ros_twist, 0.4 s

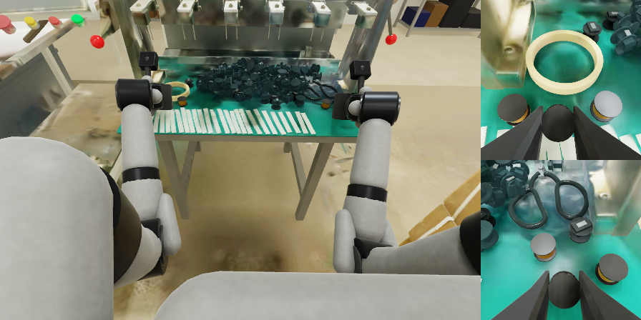R 656 -226 39, 85 1 -52, 1 -100 -1, 26. L 681 292 40, 85 0 -53, 0 -100 2, 26. Base. Camera 62 61 420, 69 0 -72, 1 -100 1

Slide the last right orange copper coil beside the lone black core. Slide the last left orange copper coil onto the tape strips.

right_twist: {linear: {x: 0.027, y: 0.010, z: -0.026}, angular: {x: 0.01, y: 0.65, z: 0.02}}
right_gripper: {position: 0.019}
left_twist: {linear: {x: 0.025, y: -0.007, z: -0.036}, angular: {x: -0.01, y: 0.68, z: -0.02}}
left_gripper: {position: 0.019}
cmd_vel: {linear: {x: 0.000, y: 0.000}, angular: {z: 0.000}}
